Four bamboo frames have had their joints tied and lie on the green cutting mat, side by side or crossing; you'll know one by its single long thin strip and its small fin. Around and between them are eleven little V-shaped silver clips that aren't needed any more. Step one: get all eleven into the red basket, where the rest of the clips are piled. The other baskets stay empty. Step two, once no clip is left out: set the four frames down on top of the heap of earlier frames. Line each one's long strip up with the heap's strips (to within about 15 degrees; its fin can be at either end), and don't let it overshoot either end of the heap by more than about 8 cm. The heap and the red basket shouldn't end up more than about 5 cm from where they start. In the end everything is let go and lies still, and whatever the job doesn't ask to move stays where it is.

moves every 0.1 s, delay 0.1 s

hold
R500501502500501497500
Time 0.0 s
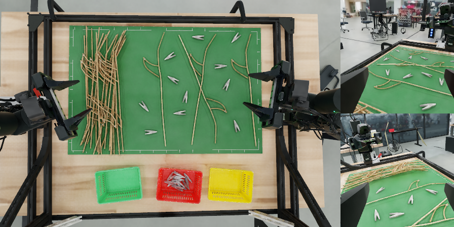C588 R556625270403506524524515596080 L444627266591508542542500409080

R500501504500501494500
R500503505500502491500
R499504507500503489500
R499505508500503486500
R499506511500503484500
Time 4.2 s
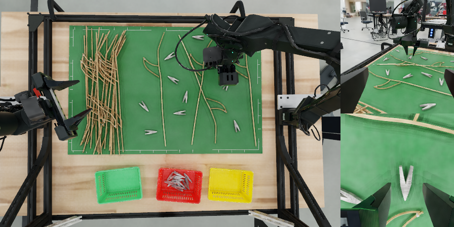C588 R552671300504600499496501600033 L444627266591508542542500409080

R500509500
R501508499
R501506499
R500504499500500500467
R500502500500500500467
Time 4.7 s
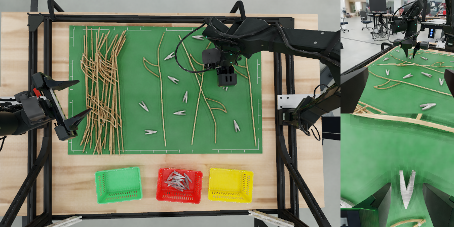C588 R552674300504600499495501600020 L444627266591508542542500409080

R500500500500500500480
R500501500500500500488
R501501500499500500488
R501501500499500500488
R500495500
R500488499
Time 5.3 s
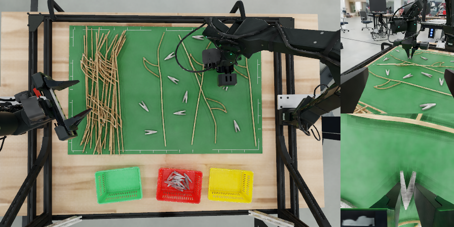C588 R552673300504600498495502600013 L444627266591508542542500409080

R499485500
R500485500
R501491501
R500496501
hold
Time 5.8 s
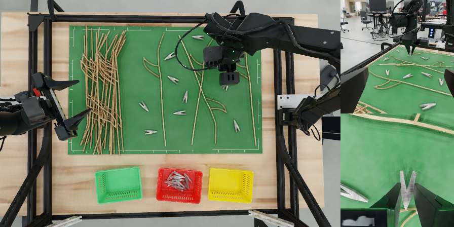C588 R552668299504600498495502600013 L444627266591508542542500409080

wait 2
R497499499500499500490
R487497493501496500490
R474494486501492500490
R462492476500488500490
R453490465499484500490
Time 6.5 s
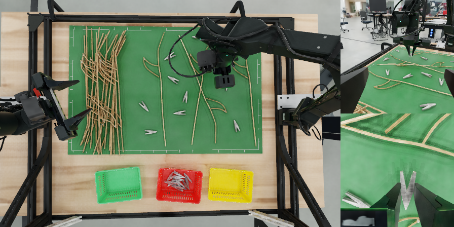C588 R542666295504600500485501599013 L444627266591508542542500409080

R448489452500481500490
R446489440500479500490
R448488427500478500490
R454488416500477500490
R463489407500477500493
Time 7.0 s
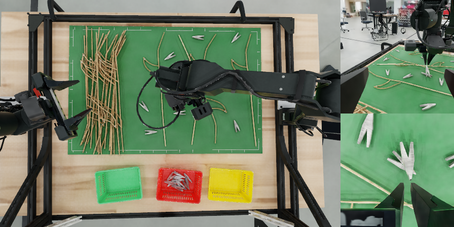C588 R517661262504600501450501587000 L444627266591508542542500409080

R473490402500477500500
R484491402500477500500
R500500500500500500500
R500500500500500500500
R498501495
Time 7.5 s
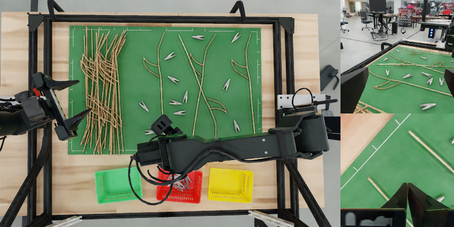C588 R510660242504600503436500577000 L444627266591508542542500409080

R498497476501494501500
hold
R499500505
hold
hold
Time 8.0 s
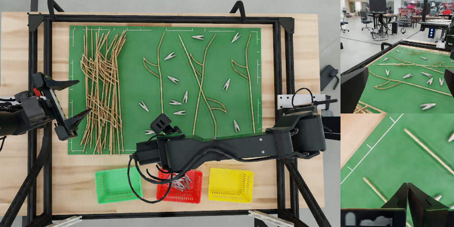C588 R510659233504600503430501572000 L444627266591508542542500409080

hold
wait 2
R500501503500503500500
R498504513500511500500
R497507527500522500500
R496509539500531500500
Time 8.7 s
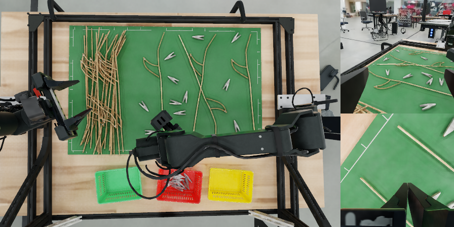C588 R509660238504600502441500581000 L444627266591508542542500409080

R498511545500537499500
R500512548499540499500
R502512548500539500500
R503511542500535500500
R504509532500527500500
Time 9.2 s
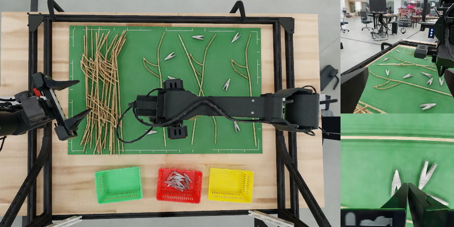C588 R509665260505600500503499600000 L444627266591508542542500409080

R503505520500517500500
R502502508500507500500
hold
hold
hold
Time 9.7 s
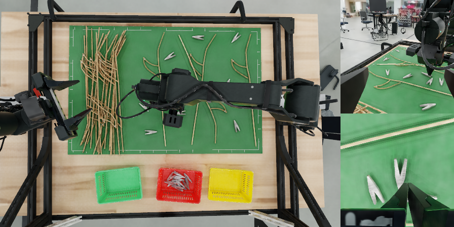C588 R510667265505600500518499598000 L444627266591508542542500409080

hold
R500500500500500500532
R500500500500500500532
R500500500500500500524
R500500501500500500506
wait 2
